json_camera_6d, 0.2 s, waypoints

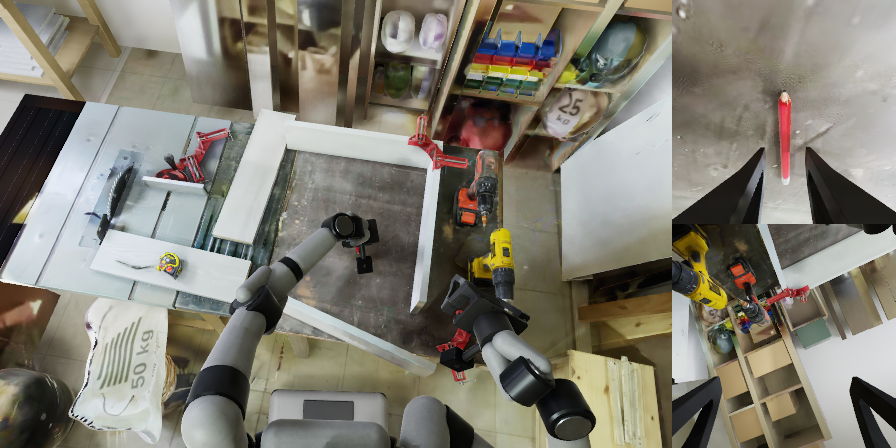R 251 122 777, 3 -45 89, -86 -47 -21, 89. L 57 39 1260, -6 16 98, -99 14 -8, 27. Camera 1172, 2 -43 -90
{"right": {"position": [0.251, 0.122, 0.777], "rotation": [-0.514, 0.757, 0.405, -0.857, -0.471, -0.208], "gripper": 0.089}, "left": {"position": [0.057, 0.039, 1.260], "rotation": [0.148, 0.977, -0.153, -0.987, 0.136, -0.083], "gripper": 0.027}}

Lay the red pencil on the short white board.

{"right": {"position": [0.251, 0.122, 0.777], "rotation": [-0.514, 0.757, 0.405, -0.857, -0.471, -0.208], "gripper": 0.089}, "left": {"position": [0.057, 0.041, 1.266], "rotation": [0.147, 0.977, -0.153, -0.987, 0.135, -0.081], "gripper": 0.027}}
